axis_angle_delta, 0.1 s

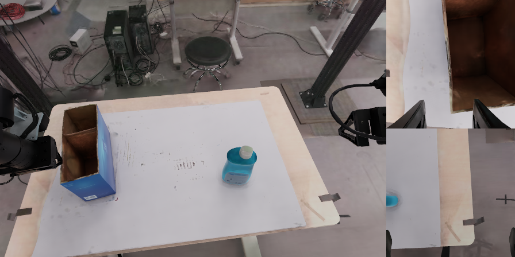R 273 -359 319, 48 0 -88, -3 -100 -1, 98. L 328 355 223, 29 3 -96, 10 -100 0, 42. Camera 49 38 709, 57 -7 -82, -12 -99 0

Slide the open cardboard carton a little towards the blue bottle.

left position: 1.1 -0.1 -1.9; rotation: -0.05 0.50 0.86 4.2; gripper: 3.7
